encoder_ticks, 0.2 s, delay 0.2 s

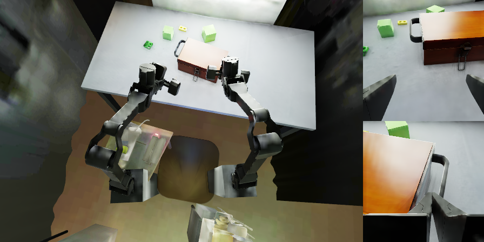R joints 7 107 67 1 13 11, 508 -226 97, 78 -13 -61, -17 -99 -1, 0. L joints -19 103 65 6 10 6, 473 55 132, 74 -43 -52, -51 -86 0, 86. Camera 1 8 902, 30 -1 -95, -4 -100 0
2126,3268,2810,2063,2192,2175,0,1828,3222,2785,2121,2158,2116,86

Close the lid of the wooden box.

2126,3241,2842,1970,2185,2176,0,1828,3222,2785,2121,2158,2116,86
